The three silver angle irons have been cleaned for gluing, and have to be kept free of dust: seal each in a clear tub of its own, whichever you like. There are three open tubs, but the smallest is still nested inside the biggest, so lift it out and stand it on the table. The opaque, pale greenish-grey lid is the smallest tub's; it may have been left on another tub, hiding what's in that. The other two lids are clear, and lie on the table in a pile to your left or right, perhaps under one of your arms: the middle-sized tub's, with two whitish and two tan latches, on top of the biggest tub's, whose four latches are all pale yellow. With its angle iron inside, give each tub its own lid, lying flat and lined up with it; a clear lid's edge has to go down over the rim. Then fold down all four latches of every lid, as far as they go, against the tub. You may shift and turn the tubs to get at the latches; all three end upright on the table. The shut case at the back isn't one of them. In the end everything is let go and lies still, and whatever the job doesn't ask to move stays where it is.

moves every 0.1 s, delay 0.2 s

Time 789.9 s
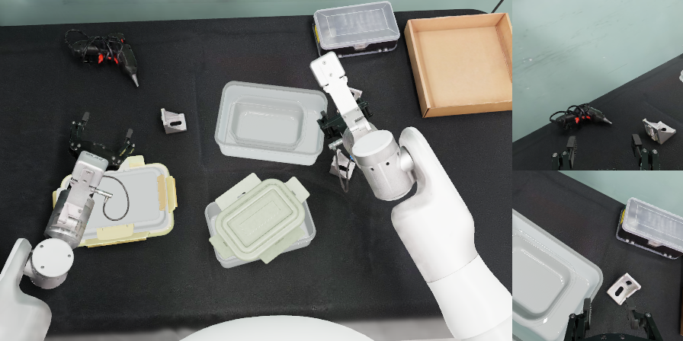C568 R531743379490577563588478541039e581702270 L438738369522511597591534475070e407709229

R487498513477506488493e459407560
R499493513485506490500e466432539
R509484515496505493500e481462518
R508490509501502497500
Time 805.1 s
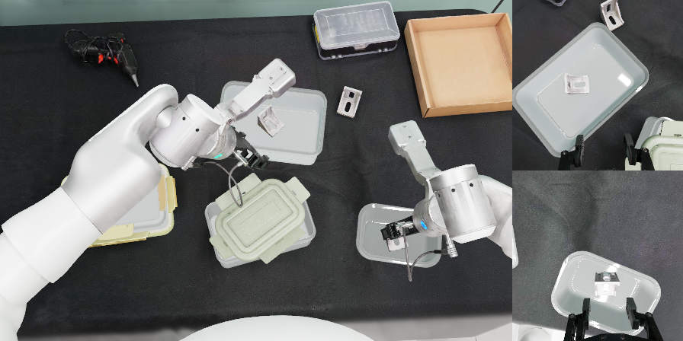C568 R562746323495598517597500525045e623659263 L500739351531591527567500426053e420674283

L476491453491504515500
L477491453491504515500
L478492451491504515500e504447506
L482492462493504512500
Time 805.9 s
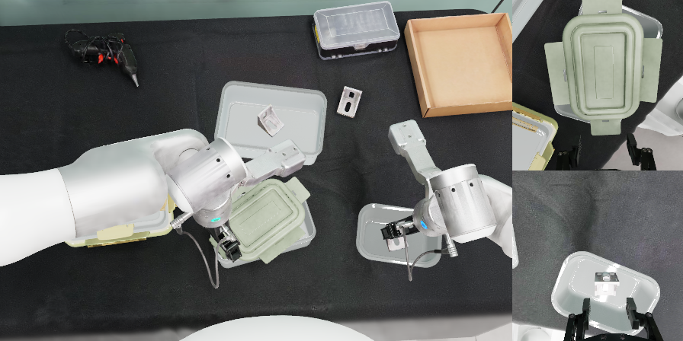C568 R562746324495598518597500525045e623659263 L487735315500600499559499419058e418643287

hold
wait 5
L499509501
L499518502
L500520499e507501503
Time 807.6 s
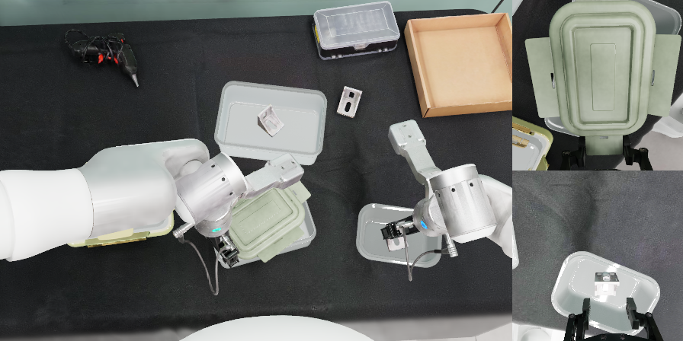C568 R562746324495598518597500525045e623659263 L486745316500600501559501419045e424639289

L500500500500500500460
hold
L501490500502500497490
L502480500504500494490
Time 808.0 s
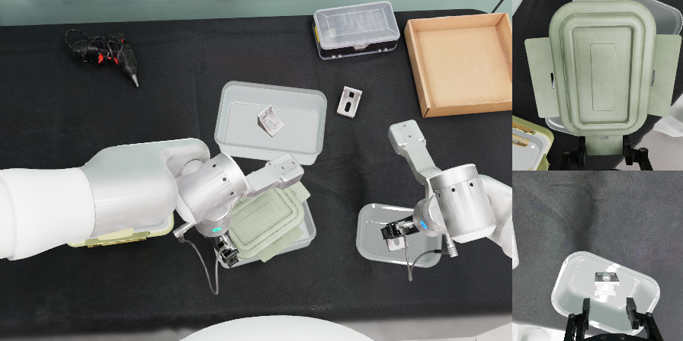C568 R562746324495598518597500525045e623659263 L486745316500600501559501419045e422637288

L505469504509500487490
L508464507513500482490e459482476
L510461507513500480490e458487473
L512462509514500481490
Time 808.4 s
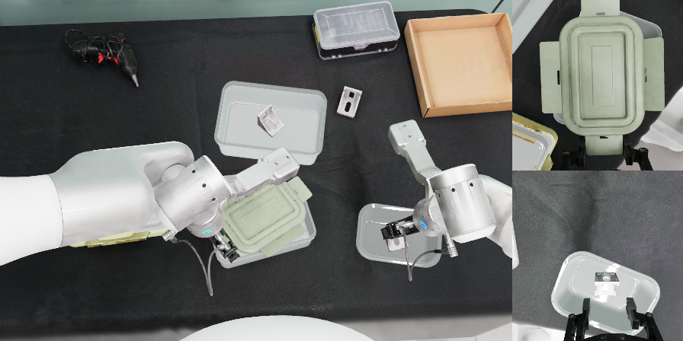C568 R562746324495598518597500525045e623659263 L489735318517598513559500419045e413635283

L516463511513500481490
L518464511511500483490
L513460509508500489490
L508456505505500493490
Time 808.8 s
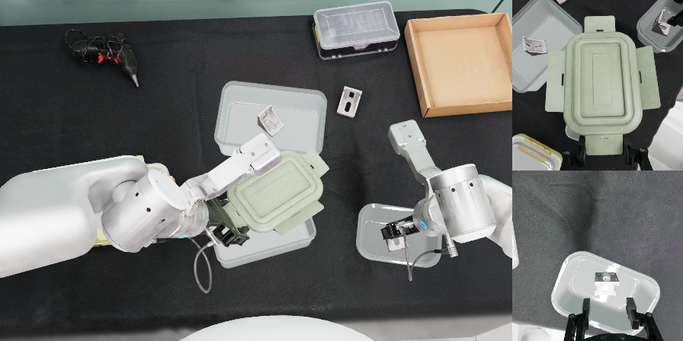C568 R562746324495598518597500525045e623659263 L495720322541586531559501419045e401632274

L504456503503500496490e491494489
L501461502e494494491
L501478501
L501491501
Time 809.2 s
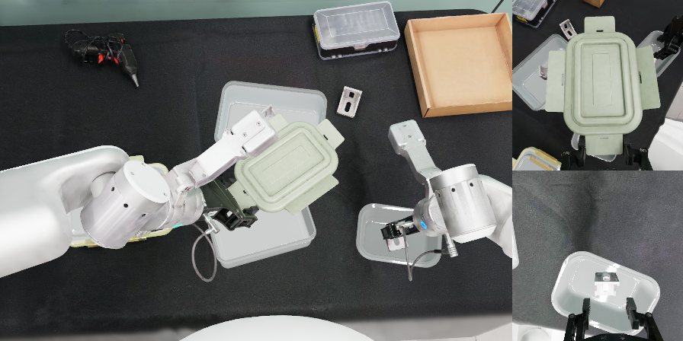C568 R562746324495598518597500525045e623659263 L497704323546582534559500420045e397631270

hold
hold
R513500491 L515503500500506498490
R527500481 L531508499501512496490
R539501474 L540512498501515495490
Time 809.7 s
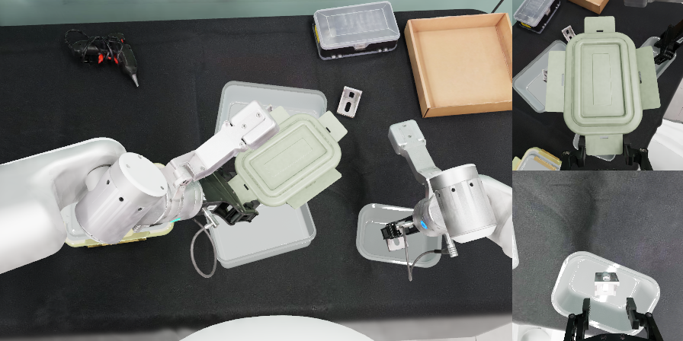C568 R563746323495598518597500526045e625658260 L499702324548581533557500418045e398630271

R543502469 L542513497500516495490
R544502467 L543513498500516495490
R544502467 L543513498501516495490e526518522
R536502473 L543513498501516494490e527520521
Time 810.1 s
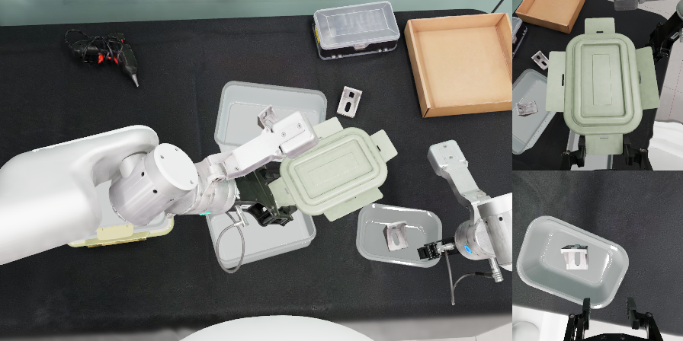C568 R580745312495598519597500526045e631655244 L516707324560577522536498407045e406634278

R529502478 L544513497500516494490
R515502487 L543513498500516495490
R505502494 L543514498501516495490
R499502498 L542515498501516495490
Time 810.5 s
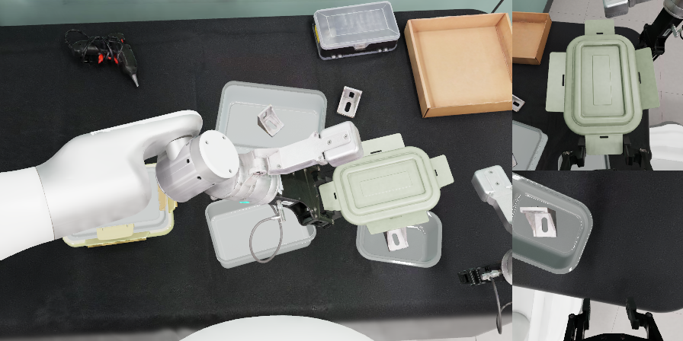C568 R592745304496598518597499525045e634653231 L533711323570571508513498401045e418640286

R499502498 L543515497500516495490
R499502498 L538512498500514495490e538523510
R498501498 L533511497501512496490e534522506
R498501499 L519506499500506497490
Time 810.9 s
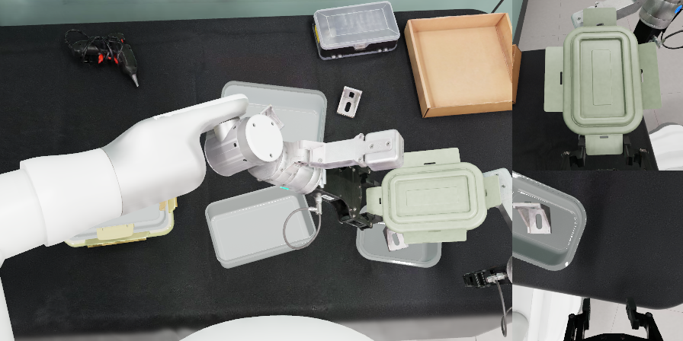C568 R592745304496598518597499525045e634652230 L551717323575566491488500401045e433646292

R499501499 L507502499
R499502499
R499502499
hold
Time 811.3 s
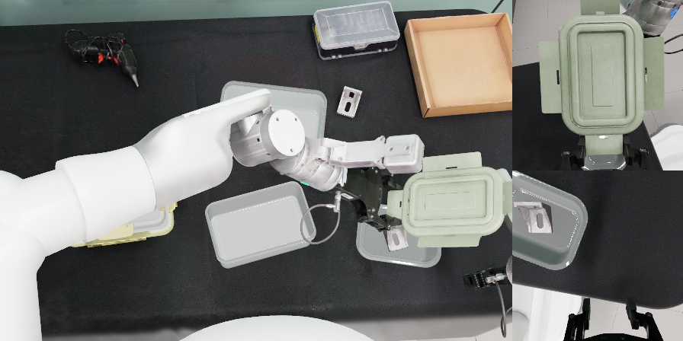C568 R592746304496598518597500525045e634653230 L554718323576564489485501401045e439649293

hold
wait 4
L501513499
L501525499
L497533499
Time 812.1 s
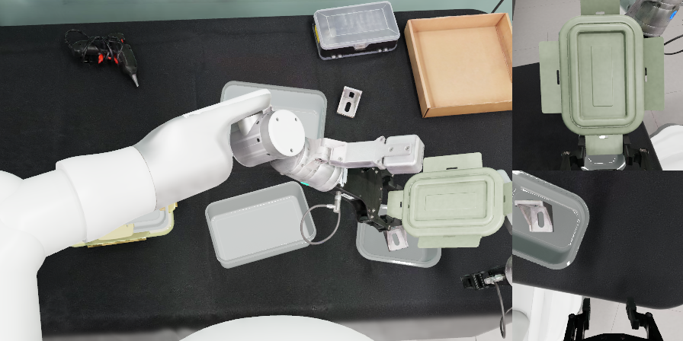C568 R592746304495598518597500525045e634653230 L555719323576564489485501401045e439651293

L493533500
L485531501
L479529502e488519496
L477530504e488520496
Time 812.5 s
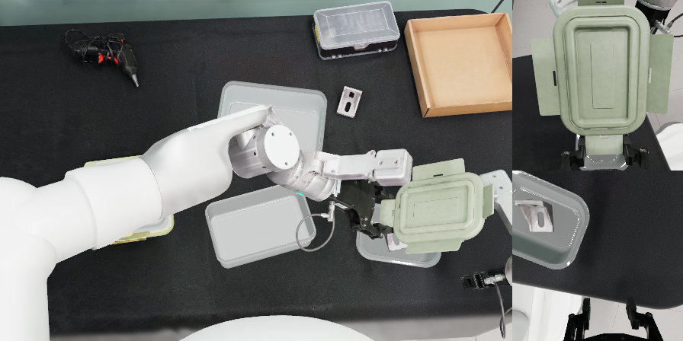C568 R592746304495598518597500525045e634653230 L552731323576564488484501401045e439657293

L482529503
L486528502
L488528502
L492523501
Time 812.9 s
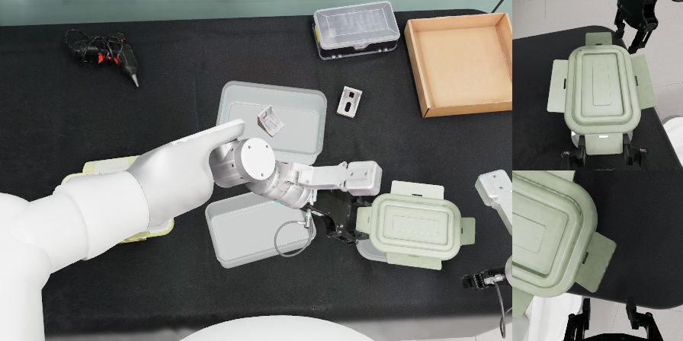C568 R592746304495598518597500525045e634653230 L545742324576564489484501401045e436663291

L495519500
L498516498
L498516498
L499510499e501511497
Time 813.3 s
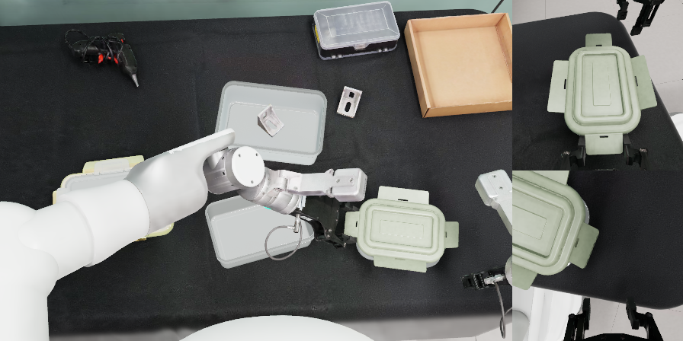C568 R592746304495598518597500525045e634653230 L542750325576564489485501401045e437668290

L500504499e500507498
hold
hold
hold
